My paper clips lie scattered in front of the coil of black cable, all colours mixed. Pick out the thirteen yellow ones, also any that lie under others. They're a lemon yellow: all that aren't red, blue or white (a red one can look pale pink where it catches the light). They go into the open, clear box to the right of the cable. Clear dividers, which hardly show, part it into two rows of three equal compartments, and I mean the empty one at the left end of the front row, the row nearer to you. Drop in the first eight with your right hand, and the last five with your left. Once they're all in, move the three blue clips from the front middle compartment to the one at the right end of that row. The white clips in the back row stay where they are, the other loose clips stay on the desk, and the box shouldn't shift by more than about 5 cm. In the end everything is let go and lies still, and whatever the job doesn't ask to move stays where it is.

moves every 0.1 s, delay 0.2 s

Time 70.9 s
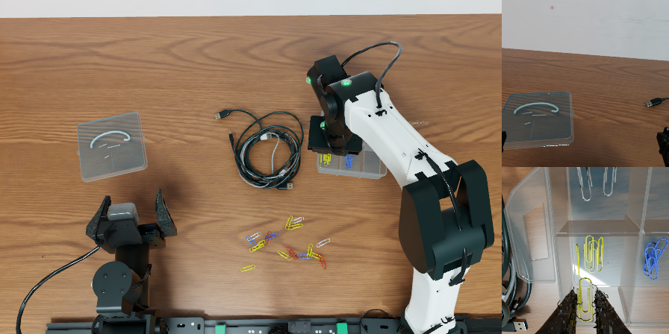C570 R533710335498600503599503489007 L439683304489513599599498511086

R509525491494502497505
R509523492494502497500
R509523492494502497500
R509523492494502497500
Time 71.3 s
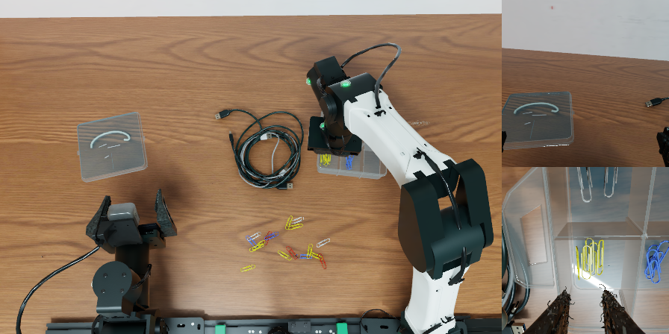C570 R533711335498600503599503489015 L439683304489513599599498511086

R509523492494502497500
R508519493495502497500
R505511496497501498500
R502503499
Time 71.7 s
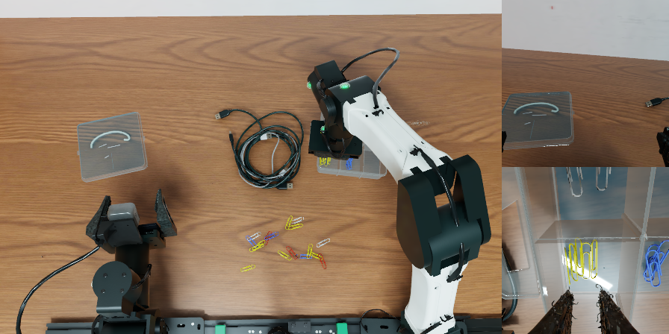C570 R534715333499600499599501487012 L439683304489513599599498511086

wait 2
R499494507502500501500
R498488513505500502500
R498479516505500502500
R497470517504499502500
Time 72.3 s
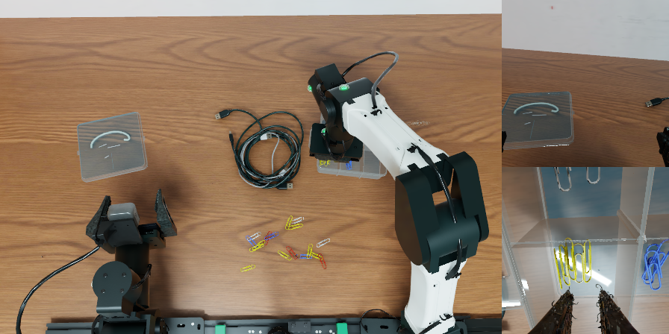C570 R535717332500600498599500487012 L439683304489513599599498511086

R496463516505499502500
R496464512504499501500
R492472499503490501500
R486476490504482501500
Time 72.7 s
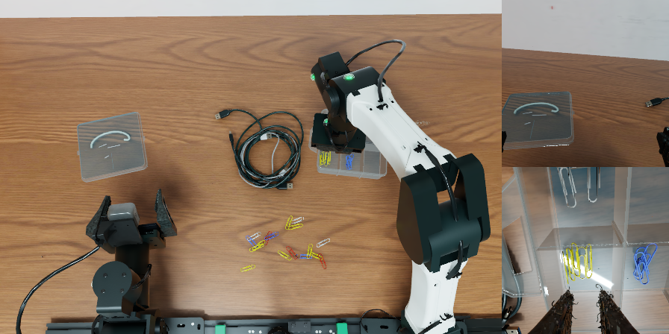C570 R535711335499600499599501485012 L439683304489513599599498511086

R480481477503477501500
R476482465503474501500
R475483465503476501500
R475486466504477502506
